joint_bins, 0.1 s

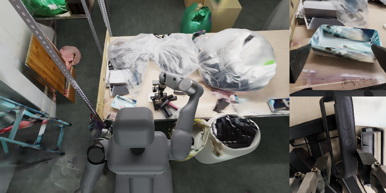R joints 45 70 -116 66 59 -14 -53, 563 -163 58, -6 10 -99, 100 8 -6, 40. L joints 113 -69 -34 -133 -16 3 -1, 362 219 135, 95 -16 -27, -16 -99 1, 88. Camera -177 -49 1339, 51 2 -86, 0 -100 -2

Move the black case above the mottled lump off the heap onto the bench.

129 128 128 128 128 128 127 0 128 128 128 128 128 128 128 255
